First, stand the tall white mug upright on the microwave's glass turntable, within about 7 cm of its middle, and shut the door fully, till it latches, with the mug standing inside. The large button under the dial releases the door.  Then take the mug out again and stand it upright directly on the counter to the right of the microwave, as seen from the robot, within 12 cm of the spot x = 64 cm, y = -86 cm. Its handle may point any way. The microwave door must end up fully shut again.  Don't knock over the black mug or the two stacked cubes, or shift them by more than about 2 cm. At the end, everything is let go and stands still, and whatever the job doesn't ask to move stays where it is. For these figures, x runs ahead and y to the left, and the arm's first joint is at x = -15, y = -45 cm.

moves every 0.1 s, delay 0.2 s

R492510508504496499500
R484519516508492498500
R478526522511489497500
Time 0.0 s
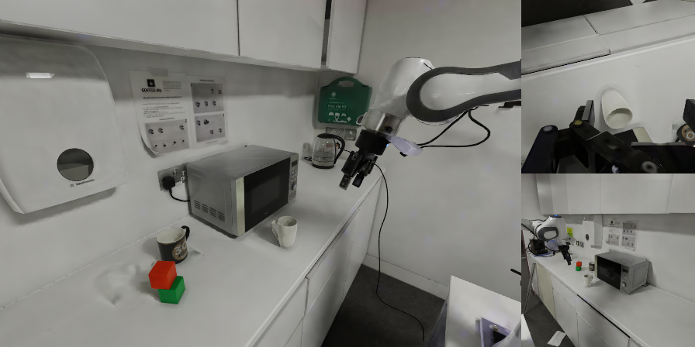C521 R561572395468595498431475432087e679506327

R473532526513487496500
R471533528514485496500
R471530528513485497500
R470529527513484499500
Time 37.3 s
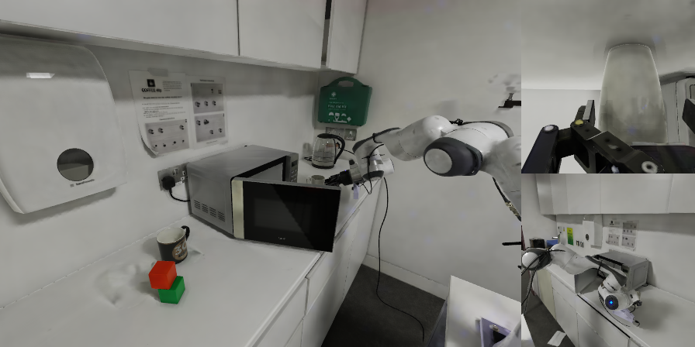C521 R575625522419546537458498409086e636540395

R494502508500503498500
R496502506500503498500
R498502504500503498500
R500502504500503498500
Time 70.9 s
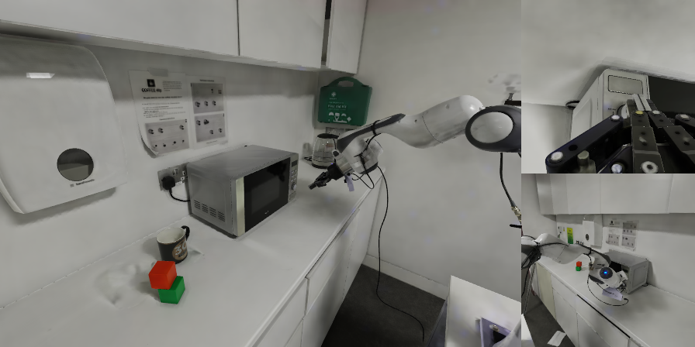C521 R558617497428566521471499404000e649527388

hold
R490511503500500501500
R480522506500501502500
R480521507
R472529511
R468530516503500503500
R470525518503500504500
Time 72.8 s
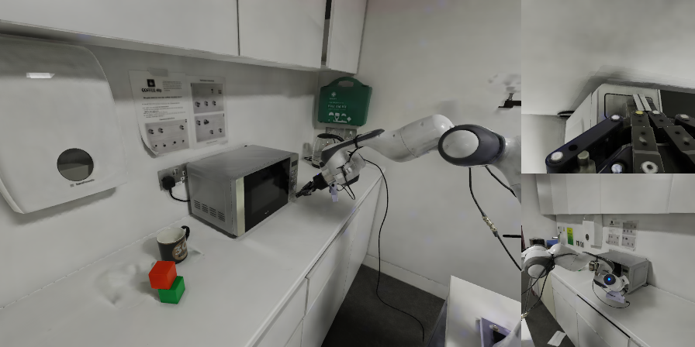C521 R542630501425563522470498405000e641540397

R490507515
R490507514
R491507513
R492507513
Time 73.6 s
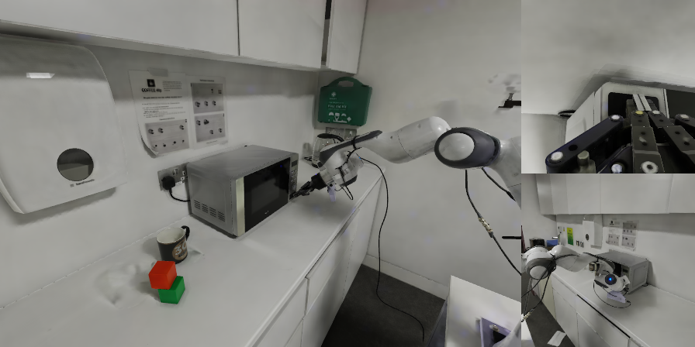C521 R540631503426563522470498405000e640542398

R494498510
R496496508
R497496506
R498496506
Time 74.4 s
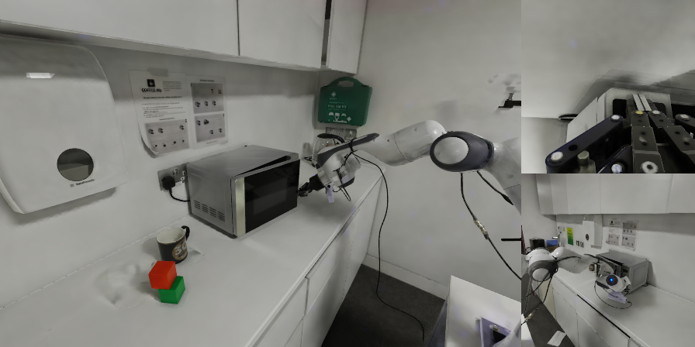C521 R539632504426563522470498405000e639544399

R528490490
R536478481500500500500
R541467473500500499500
R531444472499502496500
R520428470498504493500
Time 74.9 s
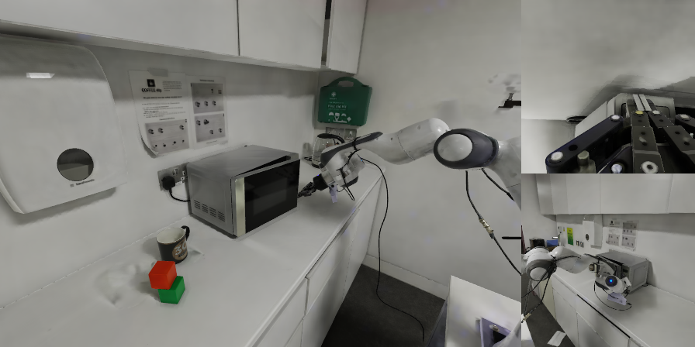C521 R546630505427564524467498406000e641540397

R510418471496505491500
R505416471494506489500
R505419473493506489500
R508424477492507488500
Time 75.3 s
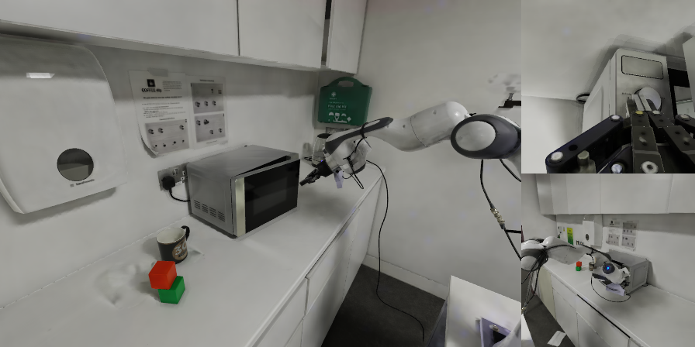C521 R547608503432568528462501407000e643530388

R508426481492508489500
R507427486492508489500
R495438485492510490500
R483448483492511490500
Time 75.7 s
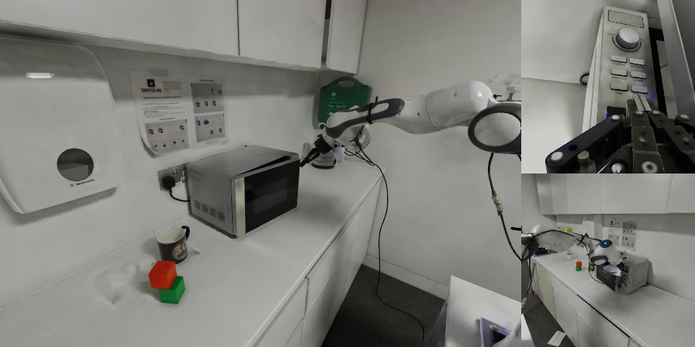C521 R545583498443576530455501411000e641523379

R471472482493511492500
R464490482493511494500
R472504489495508495500
R476511494495507496500
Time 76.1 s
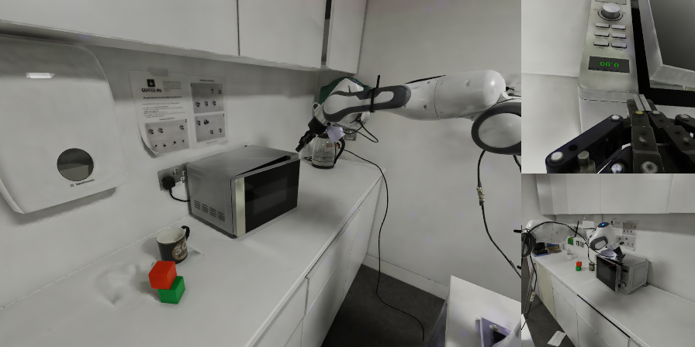C521 R536568492451581532446500416000e637523376

R480512496496507496500
R490512498496505496500
R497512499497503497500
R505520501497502497500
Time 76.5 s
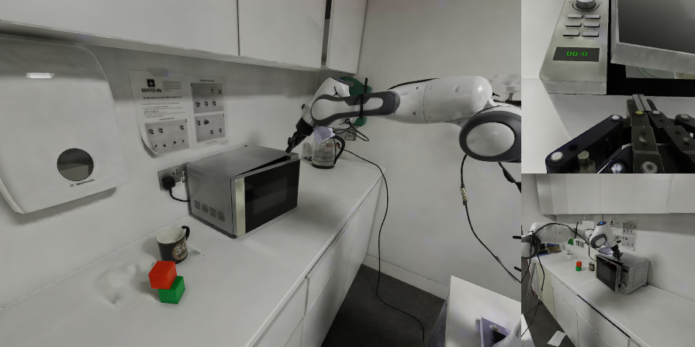C521 R526570489455583533440500420000e632526376

R511528502497501498500
R514532499498501498500
R516534495
R524525481498499499500
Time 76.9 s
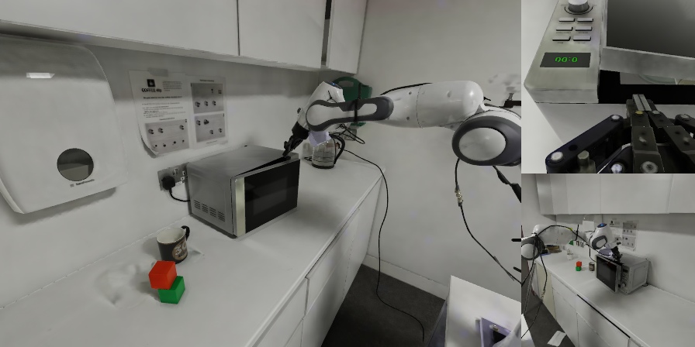C521 R525576490457584533439500421000e630528377

R531515467498497499500
R532505463498496499500
R536499453498495499500
R539498446498494499500
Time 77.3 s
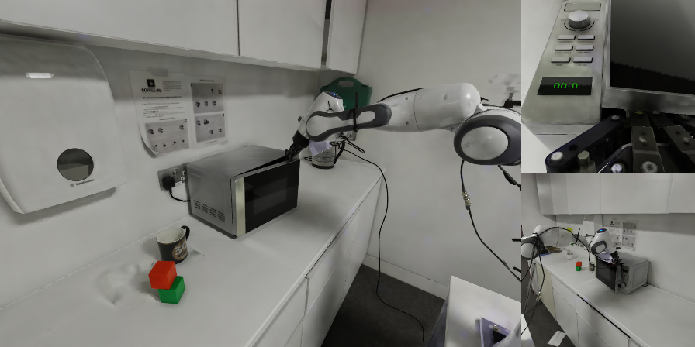C521 R528582488457584534438500421000e632525375

R541501440498493499500
R535503449498494499500
R534505446498494499500
R532506444498494500500
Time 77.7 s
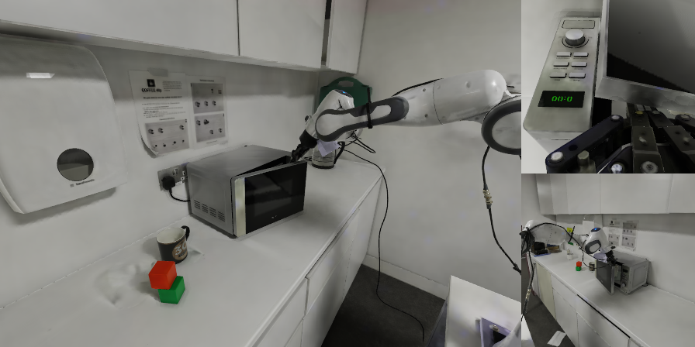C521 R534580478457584532440500420000e638518368

R533506439498494500500
R530506446498494500500
R528506444498494499500
R526505442498494500500
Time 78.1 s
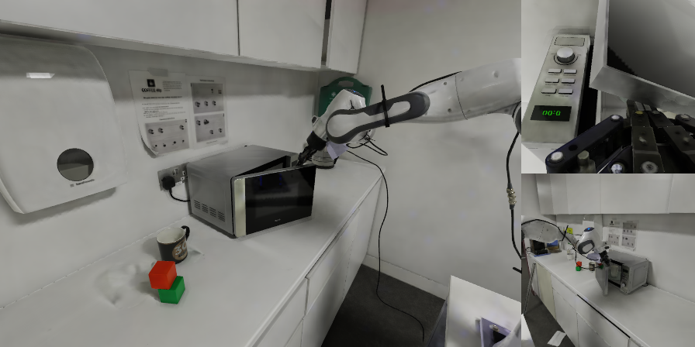C521 R538580467456584531442500418000e645512360

R525506438499493500500
R523506446499494500500
R522506444499494499500
R520506443499495499500
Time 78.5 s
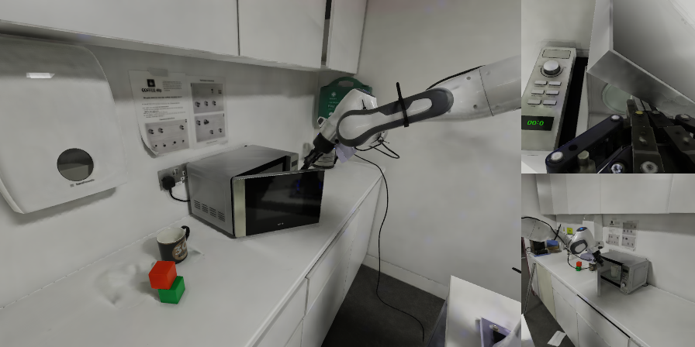C521 R541580454455584529445500416000e651509353

R518506439499495499500
R517507449499496499500
R516507452499497499500
R515507457499497499500
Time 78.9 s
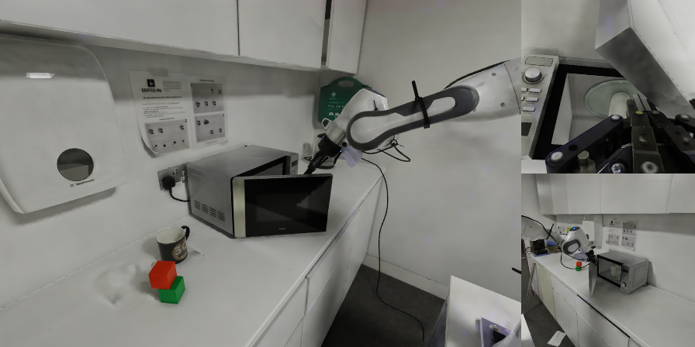C521 R541580441453584527450499414000e656507346

R514507460
R514507465
R514507469
R514507473500499499500
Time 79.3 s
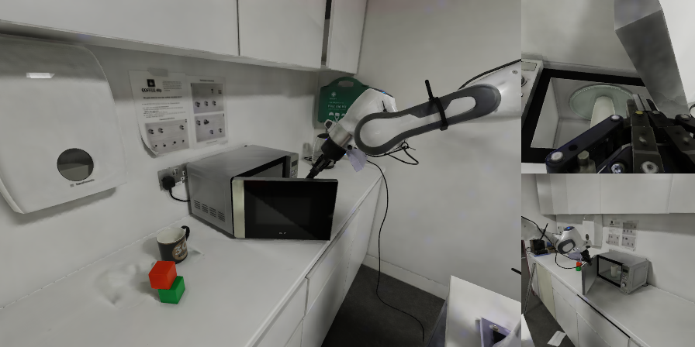C521 R541580432452584525452498412000e660506342

R514507476
R514507479
R514507480
R514507481500499498500
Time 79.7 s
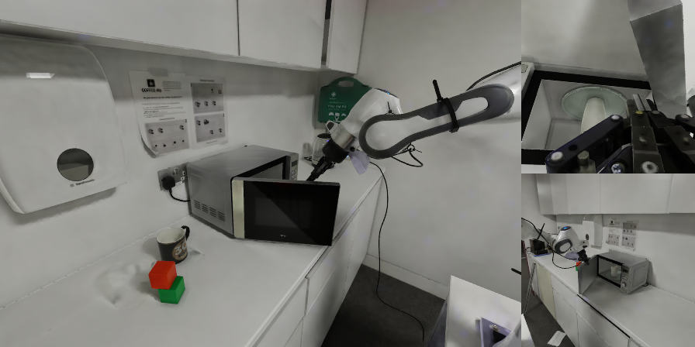C521 R540580427452584524452498412000e662505340

R513507481
R514507482
R514508485
R515508488
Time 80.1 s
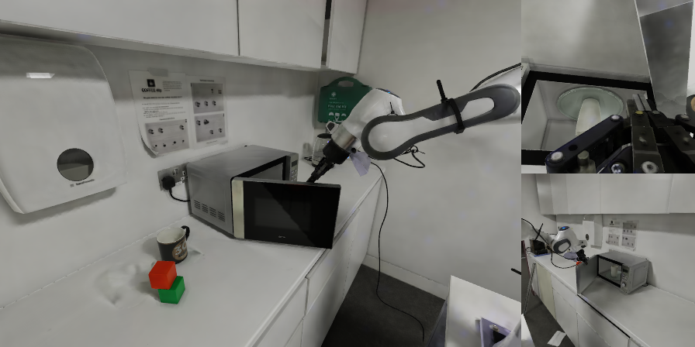C521 R540579424452584524453498412000e663505339

R516508490
R516507491
R515507491
R514506492
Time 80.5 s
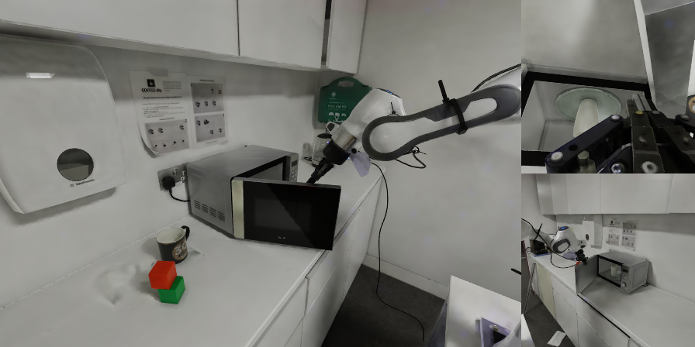C521 R540580423452584524453498412000e663505338

R511505495
R508503498
R504501501
R500500502
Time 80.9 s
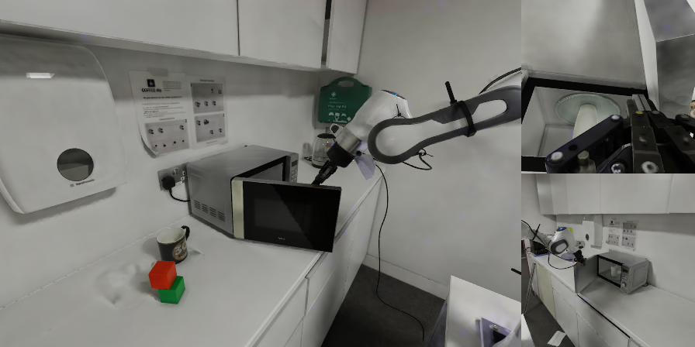C521 R543581420453585524453499412000e665505337

R498500503
R497500502
R497500502
R497500502
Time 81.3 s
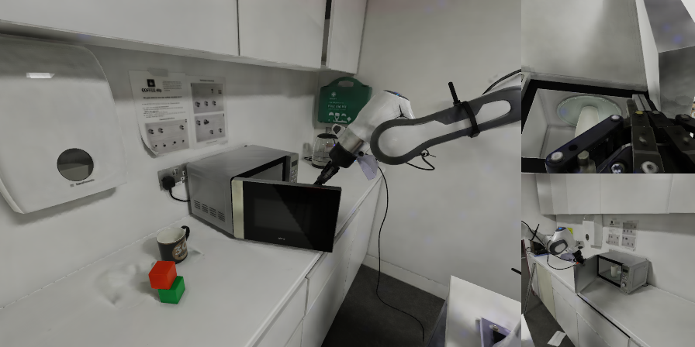C521 R544581421453585524453499412000e666505336

R497500502
R497500502
R497500502
R497500502
R497500502
R497500501
R498500501
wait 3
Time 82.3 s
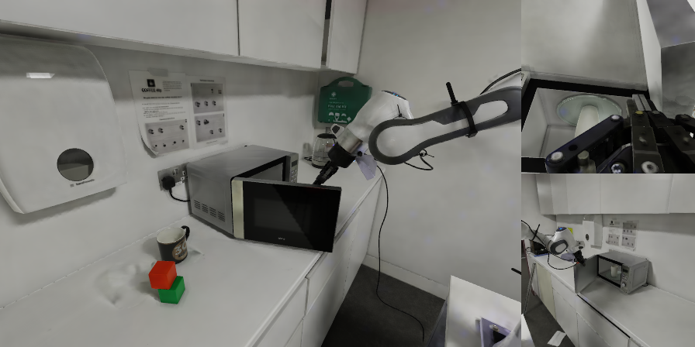C521 R543581421453585524453499412000e665505336

hold
hold
R501499512501492502514
R501498524502485505507
R501498535502479507513
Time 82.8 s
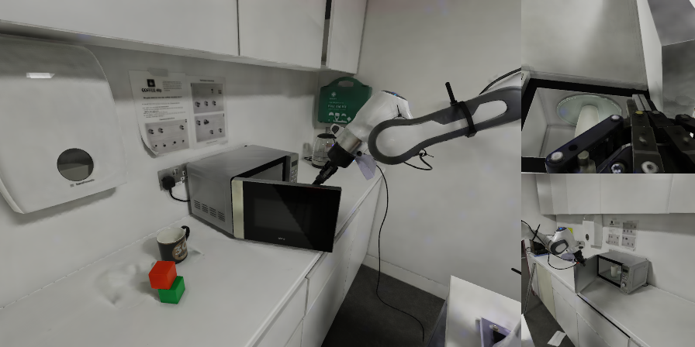C521 R543581421453585524454500411002e665505337

R499499542502477509500
R494503544503478511521
R488507543502479512514
R486507532502483510511
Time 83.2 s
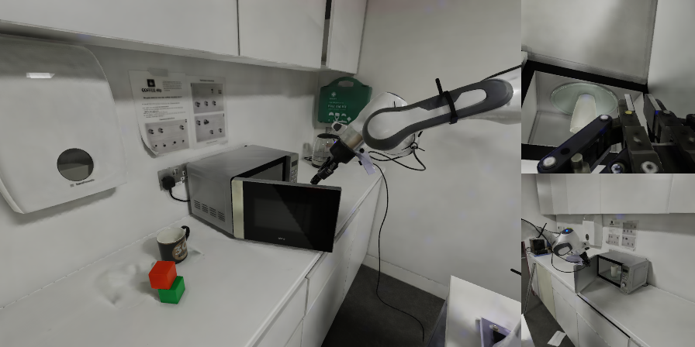C521 R545581434443580517472499404018e663506342

R481510531502487511522
R476513531502491514520
R474515532502493516520
R473520534502496516530
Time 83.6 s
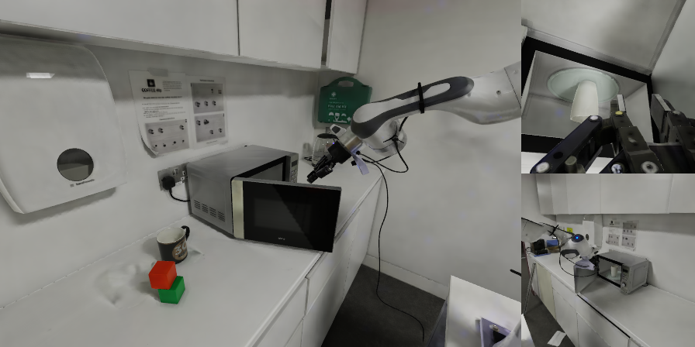C521 R543584445433573511483499401039e656507350

R473523535503499517521
R473522535503501517519
R472523535503504516528
R471524534504505515519
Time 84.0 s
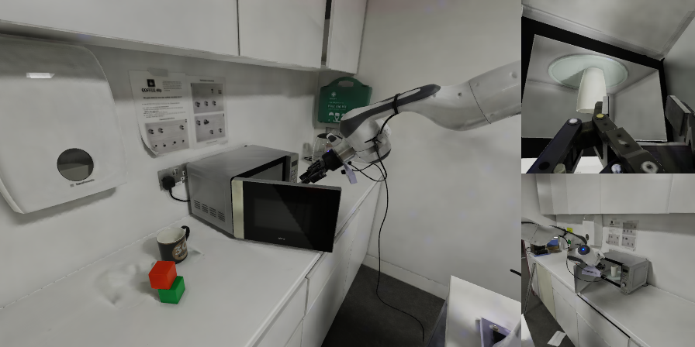C521 R536592454422562511484498401067e647511357

R470524532504506515517
R464523527504506511510
R460521524504506507500
R457518521503506504500
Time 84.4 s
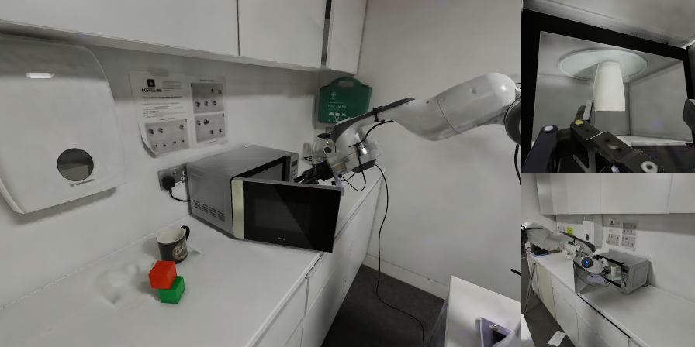C521 R528600462415550517479497402087e638517364

R453513520503505502500
R452510520503504501500
R453508520503503501500
R463505517502503502500
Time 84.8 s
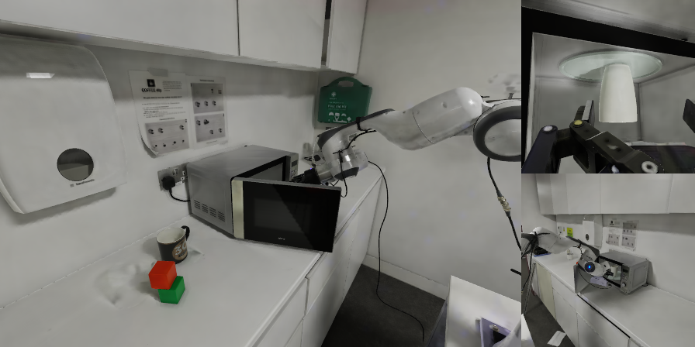C521 R517606466415549520476498403087e629524369

R468504516501503502500
R473502514500503501500
R475501513500503501500
R477500510
